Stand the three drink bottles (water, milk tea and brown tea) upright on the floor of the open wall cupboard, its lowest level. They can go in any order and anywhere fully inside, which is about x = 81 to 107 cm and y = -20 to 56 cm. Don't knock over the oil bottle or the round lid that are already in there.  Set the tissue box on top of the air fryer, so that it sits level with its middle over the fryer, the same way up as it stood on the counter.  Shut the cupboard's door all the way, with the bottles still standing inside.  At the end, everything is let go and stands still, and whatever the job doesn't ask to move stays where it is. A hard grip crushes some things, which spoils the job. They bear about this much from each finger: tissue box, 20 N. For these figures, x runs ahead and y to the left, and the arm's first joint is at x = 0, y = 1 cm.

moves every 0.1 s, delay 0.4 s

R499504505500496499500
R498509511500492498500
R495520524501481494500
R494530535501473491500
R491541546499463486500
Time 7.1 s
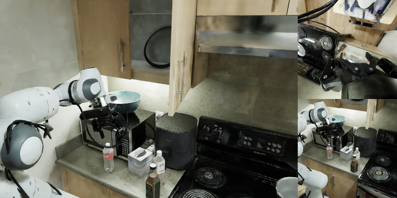C520 R456639485526596494407526524089e404580375

R489548552498458483500
R487552556496454480500
R486554557495453479500
R483553557494453477500
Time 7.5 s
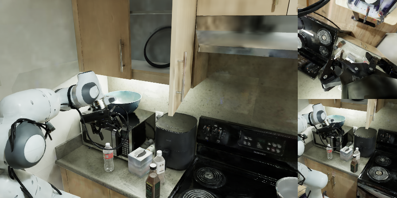C520 R454645492531595500405530509089e406579376

R481553556493454476500
R477551553492454476500
R475550550491455475500
R474547545490457475500
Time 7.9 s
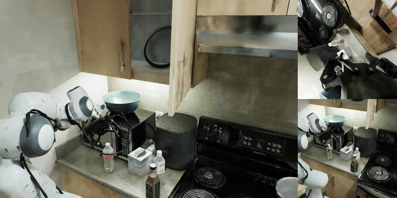C520 R451660509546588514418548468089e408577383

R473544541491459475500
R473540537492461474500
R473536535493461474500
R475533532494462472500
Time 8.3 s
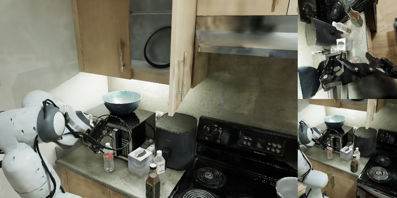C520 R445673522557577529451560436089e410575395

R477531530495463471500
R482530527497465469500
R483530526498466467500
R485531523499467465500
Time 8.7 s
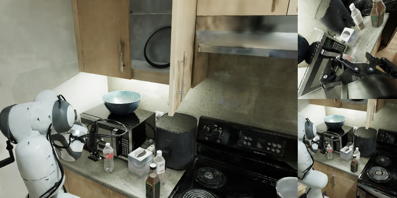C520 R437687532561562549507557418089e414576410

R484533520500468464500
R484533517502470463500
R485532515502472462500
R488526512502478469500
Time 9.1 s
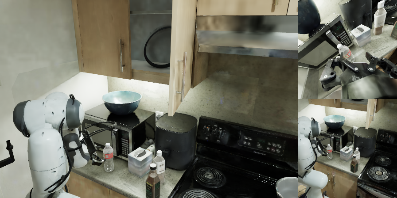C520 R432695538557548566550544425089e417577420

R492521510502484475500
R496511508502491484500
R497503506501495490500
R498498505501497495500
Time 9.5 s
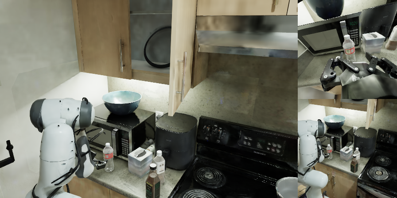C520 R428705543546526585585515449089e423583436

R498495505501498497500
R499494505502498497500
R500494505502499497500
R500496504
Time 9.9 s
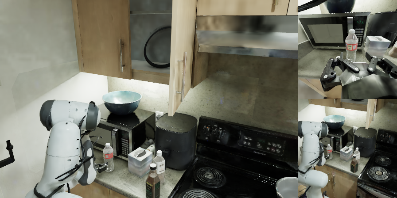C520 R427711544542520589590502457089e426588444

R500498503
hold
hold
hold
